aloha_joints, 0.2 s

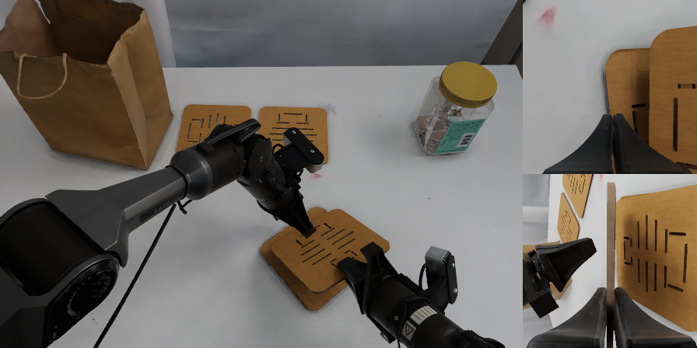R joints 28 81 -9 18 -35 81, 241 -116 103, 73 46 -51, -43 -28 -86, 4. L joints -31 124 -90 -16 44 27, 359 -38 60, 14 -34 -93, -83 -56 8, 0. Camera 5 0 721, 54 2 -84, 2 -100 -1
[-0.539, 2.168, -1.574, -0.272, 0.765, 0.464, 0.00, 0.491, 1.406, -0.165, 0.317, -0.609, 1.409, 0.04]

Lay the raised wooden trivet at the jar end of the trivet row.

[-0.536, 2.066, -1.483, -0.278, 0.751, 0.483, 0.00, 0.477, 1.404, -0.190, 0.360, -0.583, 1.368, 0.00]
